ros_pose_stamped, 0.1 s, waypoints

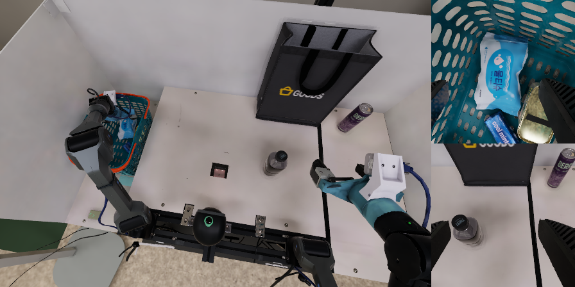R 204 -276 463, 76 4 -65, 4 -100 -2, 94. L 426 549 133, 29 23 -93, 38 -92 -11, 94. Camera 1 15 947, 41 7 -91, 16 -99 0
right_pose: {position: {x: 0.2036, y: -0.2761, z: 0.4630}, orientation: {x: -0.907, y: -0.015, z: -0.420, w: 0.017}}
right_gripper: {position: 0.0940}
left_pose: {position: {x: 0.4259, y: 0.5492, z: 0.1329}, orientation: {x: -0.965, y: -0.181, z: -0.166, w: 0.090}}
left_gripper: {position: 0.0940}

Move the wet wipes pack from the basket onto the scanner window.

left_pose: {position: {x: 0.4424, y: 0.5526, z: 0.1151}, orientation: {x: -0.962, y: -0.191, z: -0.162, w: 0.108}}
